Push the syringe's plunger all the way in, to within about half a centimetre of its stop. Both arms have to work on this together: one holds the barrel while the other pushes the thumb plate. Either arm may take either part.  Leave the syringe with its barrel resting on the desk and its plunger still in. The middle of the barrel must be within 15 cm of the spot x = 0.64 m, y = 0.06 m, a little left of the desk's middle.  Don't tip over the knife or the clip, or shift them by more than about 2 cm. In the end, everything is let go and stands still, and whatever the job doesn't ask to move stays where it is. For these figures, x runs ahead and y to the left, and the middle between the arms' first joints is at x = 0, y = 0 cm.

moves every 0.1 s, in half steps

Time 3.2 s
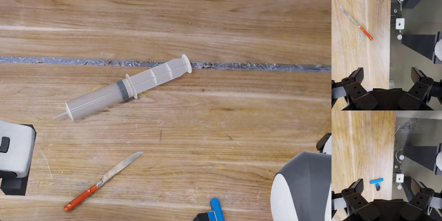C562 R560686312499600501498501400085e556603192 L437690315500600498496498400085e430602199

R495508518502496502494 L505506518500498498500
R488518539504494506494 L510514537500494498500
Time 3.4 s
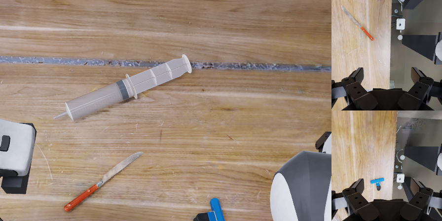C562 R560686312499600502499502400083e556602192 L438690316500600498496498400085e430602199

R481528559506492508483 L515522557500492498500
R482532565507490510487 L518524565500492498500
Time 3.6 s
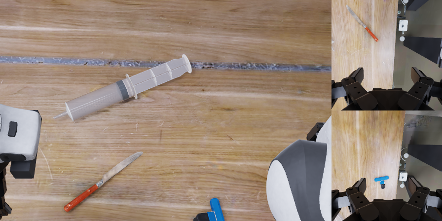C562 R558690320496600505503505400071e558599200 L439693323501600498500498400085e431598208

R482528561509490510490 L518520561502490496500
R482528561507490510487 L516520559502490496500
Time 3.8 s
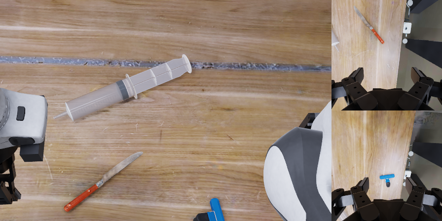C562 R556693326492599508506508401064e559597206 L441695329503600499504499400085e431596216

R480526563509490510488 L516522561502492496500
R480528563507490510491 L518524561500492496500
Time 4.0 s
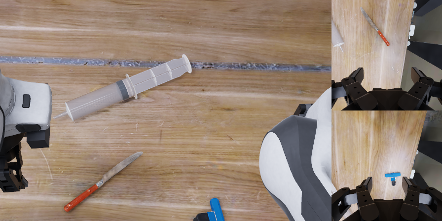C562 R554695331490599510509510401054e559596211 L442697334504600500506499400085e432595220

R484528561508490508487 L518524561500490496500
R482528563508490508487 L518524561500490498500
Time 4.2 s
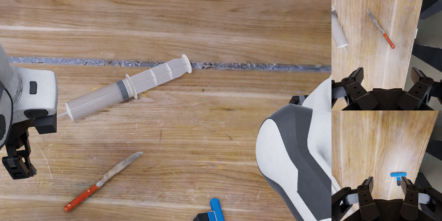C562 R553698337487598512512513402051e560595218 L444699340505600499510499400085e432594228

R480526563509490510490 L517522559502492498500
R480530561507490510487 L518524561502492496500
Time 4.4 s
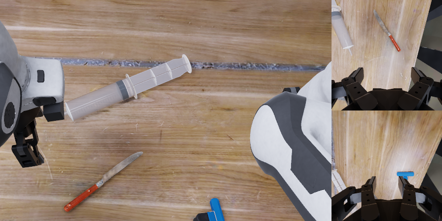C562 R550701345482597515516518403039e560594227 L446702347506600501514500401085e433594237

R482528563507490510488 L518524561502492496500
R480528563507490510491 L516524559500492496500
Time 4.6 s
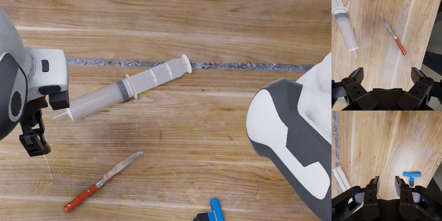C562 R548704352479596517519521404029e559594234 L447705353508600501517500401085e433595243

R482528563507488510487 L518526561500490496500
R482528563509488510487 L518526561500490496500
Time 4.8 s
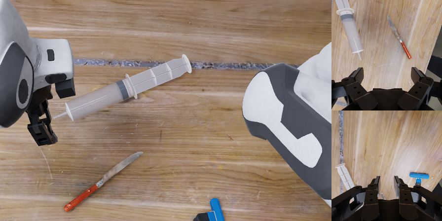C562 R547706356476595518521523405026e559595239 L448707358509600502520500402085e434595248

R482528563509490510491 L517526559502492496500
R480528563508490508487 L519528559502492496500
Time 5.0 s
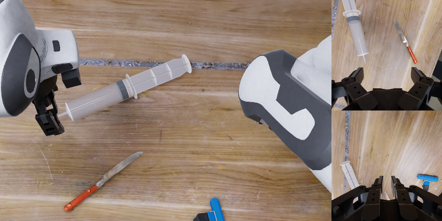C562 R545710364471594520525527407016e557597248 L450711365510599503523500403085e434597256

R480528565508490508488 L517528559502490496500
R480526563509490510488 L516530559500492498500
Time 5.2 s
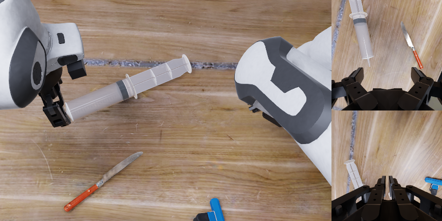C562 R543713371468592522527531409005e555599255 L452714371511599503527500404085e435599262

R482528563507490510493 L516530559500492498500
R482530563507490510500 L517532559500490496500
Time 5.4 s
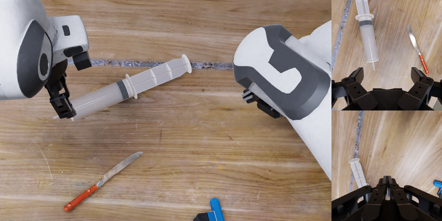C562 R541716377464591523530534411002e554601261 L453717377512599504530500405085e435602268

R480528563507490510500 L517532557502490496500
R480528563509490510500 L517536555502492496500
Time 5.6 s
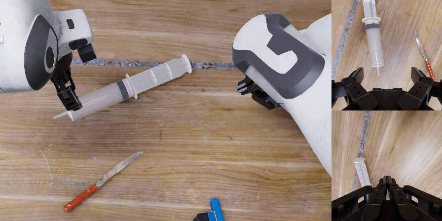C562 R539719384461589524532537413001e553604268 L455720383513599505533500406085e436605274

R482526561509490510500 L515536553502492496500
R483524557507490510500 L515536549500492496500
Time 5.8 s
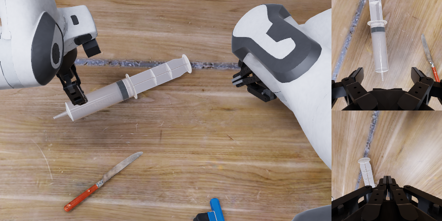C562 R537722390457587525534541415001e553608273 L456724388514599506536500407085e436608279

R488516537504494506499 L508524532
R490512531504496504499 L507520522500496498500
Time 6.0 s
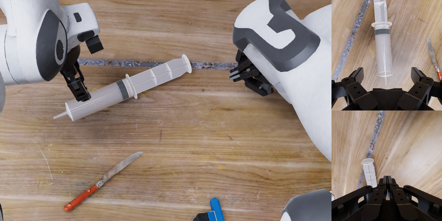C562 R537723393455586525535543416001e553610277 L457727391515599506538500407085e437611282

R488510527504494504499 L507518518
R490514531502494506499 L507524522502496498500
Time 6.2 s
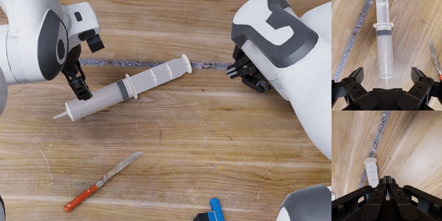C562 R535724396454585526536544418001e553612279 L457728392515599506539500408085e437612284

R493516524502496504499 L507524520
R495508518502498504499 L505516514500496498500
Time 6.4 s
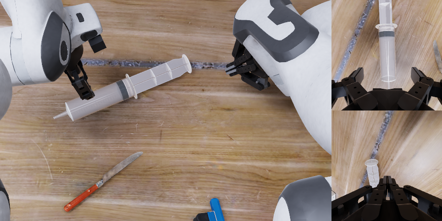C562 R535726398452584526536545418001e554614282 L458731394516599507540500408085e437613286

R491504515502498502499 L505510510
R495504510 L504508508
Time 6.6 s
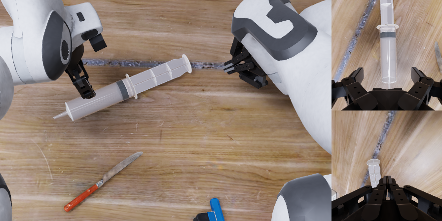C562 R534726399452584526536546419001e553614282 L458731395516598507541500409085e437614287

R499506510500498502499 L502510504
R497506510502498504499 L502512504500498500500
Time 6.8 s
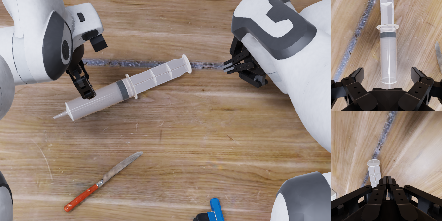C562 R534726400451583526536546419001e554615283 L458732395516599507541500409085e437615287

R495506514 L502514504
R495508512502498502499 L502514506
